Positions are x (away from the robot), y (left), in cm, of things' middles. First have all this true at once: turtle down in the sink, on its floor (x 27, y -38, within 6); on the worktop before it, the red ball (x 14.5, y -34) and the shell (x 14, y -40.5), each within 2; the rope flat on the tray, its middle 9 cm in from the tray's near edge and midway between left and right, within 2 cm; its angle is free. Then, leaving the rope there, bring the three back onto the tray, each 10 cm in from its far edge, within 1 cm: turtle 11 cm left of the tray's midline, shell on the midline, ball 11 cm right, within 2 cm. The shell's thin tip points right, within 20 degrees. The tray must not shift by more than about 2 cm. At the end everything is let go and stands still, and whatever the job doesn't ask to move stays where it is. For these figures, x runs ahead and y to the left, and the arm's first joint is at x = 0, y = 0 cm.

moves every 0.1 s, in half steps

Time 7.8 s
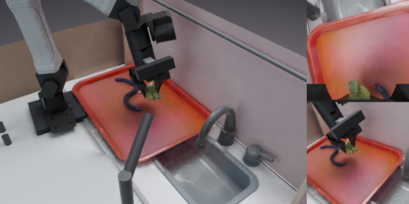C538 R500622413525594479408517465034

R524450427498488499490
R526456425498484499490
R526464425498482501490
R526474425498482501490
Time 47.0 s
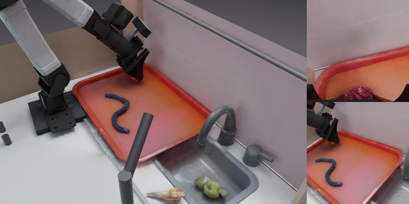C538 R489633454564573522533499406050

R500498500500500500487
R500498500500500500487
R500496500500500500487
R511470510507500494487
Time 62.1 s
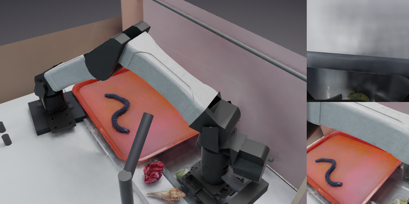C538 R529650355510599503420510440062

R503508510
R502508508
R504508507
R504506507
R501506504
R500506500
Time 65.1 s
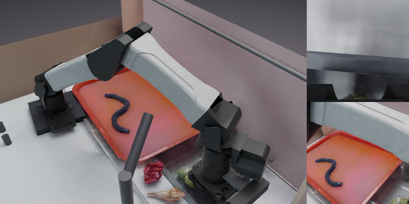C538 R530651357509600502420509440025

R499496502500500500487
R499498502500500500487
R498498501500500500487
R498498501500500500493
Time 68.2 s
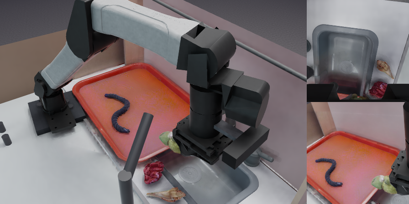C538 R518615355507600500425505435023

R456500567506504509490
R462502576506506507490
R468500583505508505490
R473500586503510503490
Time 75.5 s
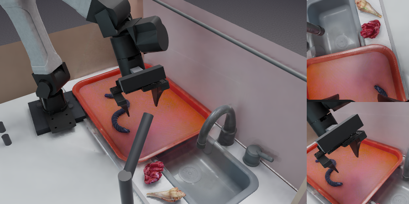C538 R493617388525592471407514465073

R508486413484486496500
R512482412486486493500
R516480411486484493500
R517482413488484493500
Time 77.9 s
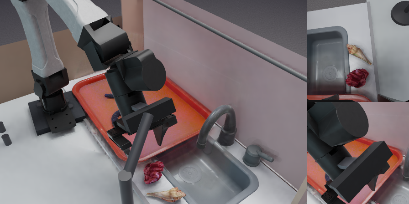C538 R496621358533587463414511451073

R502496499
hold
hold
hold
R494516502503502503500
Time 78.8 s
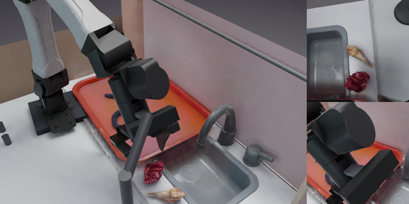C538 R497625356532588464414511450073

R498560501
R493556504503498505500
R493546504503498503500
R495536503
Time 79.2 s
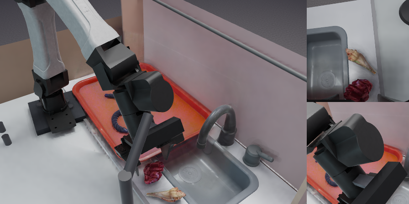C538 R499630354533587464414512450073

R497530503502500501500
R499526502
R502522499500500500500
R503520497
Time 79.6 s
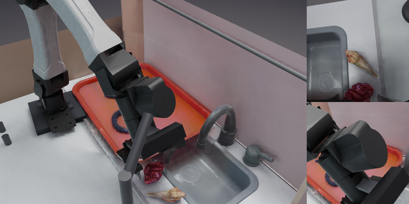C538 R501632354533587464414512450073

R503516495498500499500
R499512498
R498508501
R495510503
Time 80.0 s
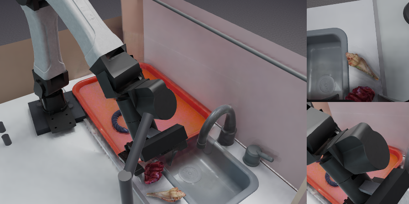C538 R501633353534587464415512449073

R495510503
R495510503
R491512506
R491512506
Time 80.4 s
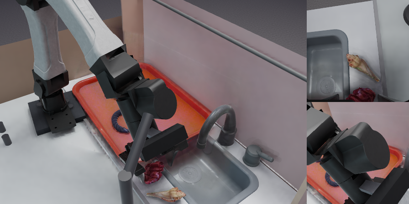C538 R502633352535586463415512449073

R490512509
R493508506
R497504503
hold
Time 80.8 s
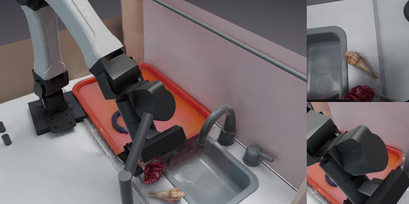C538 R501634353534587464415512449073

hold
R500500500500500500493
R500500500500500500493
R500500500500500500487
R500500500500500500487
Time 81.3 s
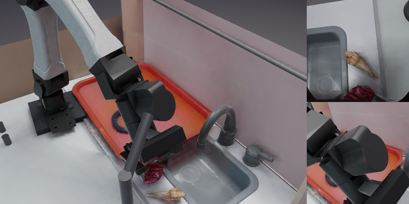C538 R501634353534587464415512449054

R500498500500500500487
R500498500500500500487
R500498500500500500487
R500498500500500500487
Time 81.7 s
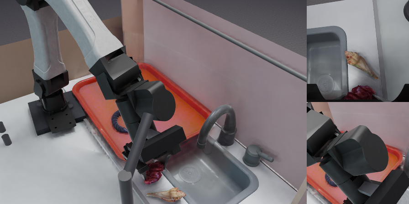C538 R501634353534587464415512449045

R514472492497498495487
R529446484493498489493
R538424488491496488493
R549404489488494487493
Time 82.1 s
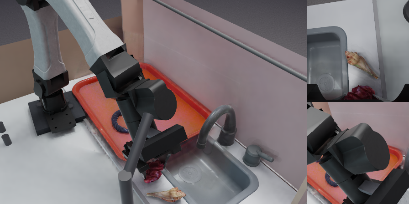C538 R501632353533587464415512449045

R555386506488490485490
R559374528488484485490
R548396549491484488490
R534422559496486491490
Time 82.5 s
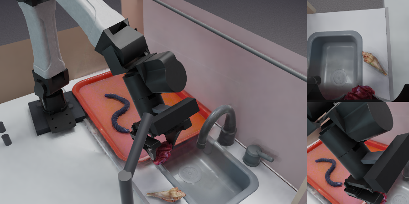C538 R506621359537587466419512442045

R518454568498488494490
R512472569499490496490
R511476576499492496490
R507482583499492498490
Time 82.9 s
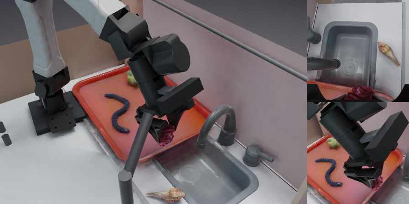C538 R508619371539587471424513436045

R510482584497492497490
R512478584497494495490
R515476581497494495490
R516478578497496497490
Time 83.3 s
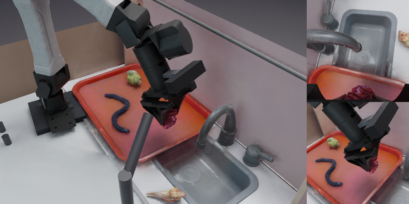C538 R511618385542587474430513430045

R518482576499496496490
R521482573499496496490
R515500564498498499490
R506518556499498502490
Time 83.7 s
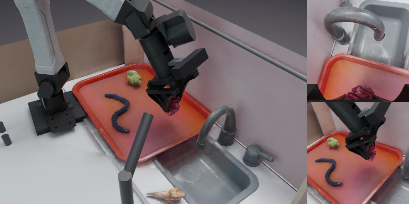C538 R514618397543587477434513426045

R501520535
R500534525
R503538520498502501490
R506538521498500501490
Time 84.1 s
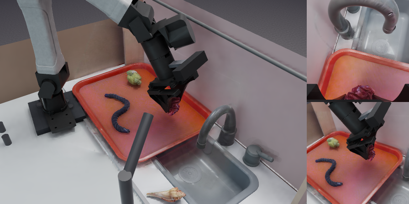C538 R514624401542588477434512426045

R500528516
R503524510
R505520503498500499490
R505522503
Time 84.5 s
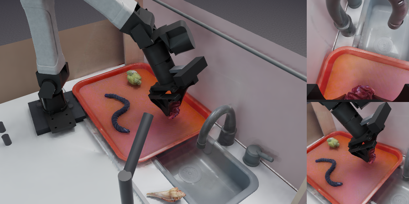C538 R515628402543587477435513425045

R501522504
R501520504
R503518503
R503518503498498499490
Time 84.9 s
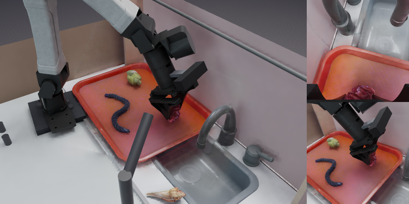C538 R515631402543587477435513425045

R501514504
R499508504
R499504504
R501502504
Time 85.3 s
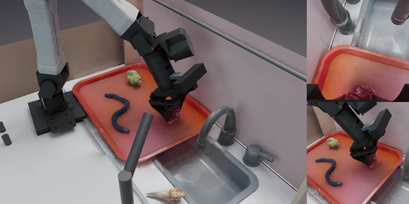C538 R515632402543587477435513425044

hold
hold
hold
hold
hold
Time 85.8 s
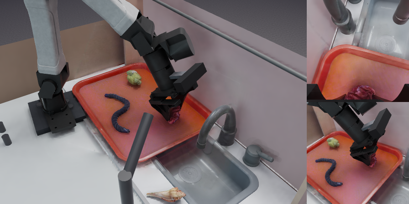C538 R515632402543587477435512425044

hold
hold
hold
R500500500500500500530
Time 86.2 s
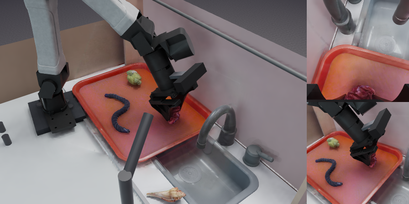C538 R515632402543587477435512425048

R500500500500500500530
R500498500500500500521
hold
R516470498500500494500
R531442494499498488500
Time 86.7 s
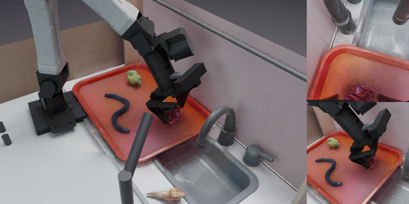C538 R515632402543587477435512425074

R533418485499498488500
R540394477498496486500
R536388455498492492500
R526390440499488498500
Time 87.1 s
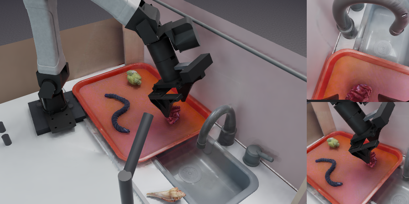C538 R516623399540589477437508423074

R515412424499484502500
R506440422500476508500
R500466419499472513500
R499480418499470513500
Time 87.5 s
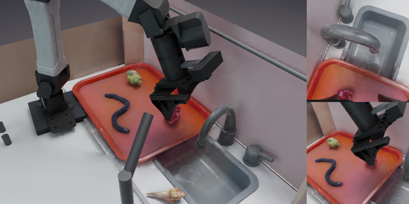C538 R515616386534592478443501418074

R502480415499470511500
R506474412496470509500
R507474409496468507500
R505474408496468507500
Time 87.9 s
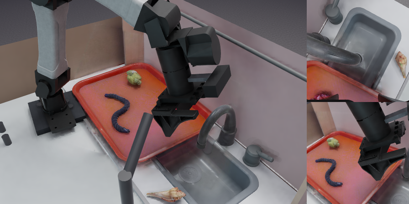C538 R513616372527594480454495411074

R502476406494468508500
R502476404492470508500
R500480407492470508500
R499484407492472508500
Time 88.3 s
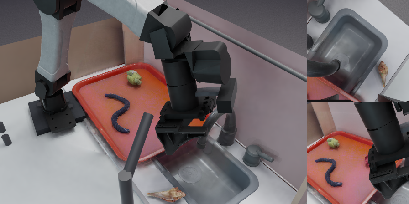C538 R512616359521596481467488406074

R501486432495478503500
R501488440495482503500
R500488444495484503500
R501490442495486503500
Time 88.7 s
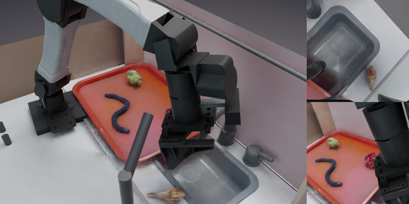C538 R511617351519596481478485404074

R498490453496490501500
R496494462497492503500
R498494468497494503500
R498496468
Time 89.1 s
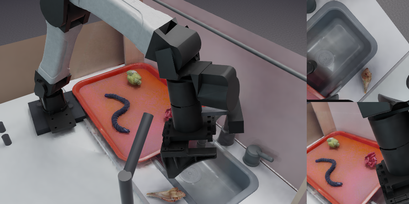C538 R511619347517597481484484403074

R495496466497498503500
R495496466
R495494466496498501500
R495494466496498501500
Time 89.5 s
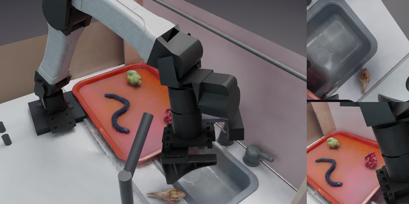C538 R510621346514597482487484402074

R498492468
R499488471
R502484475495502497500
R502482477495504497500
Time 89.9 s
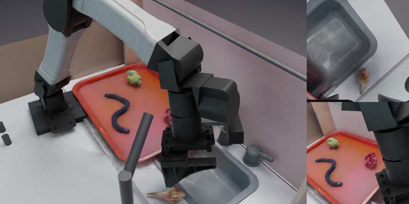C538 R509622345513597482488483402074

R502482477495504497500
R505482478497504495500
R502486483
R499492490
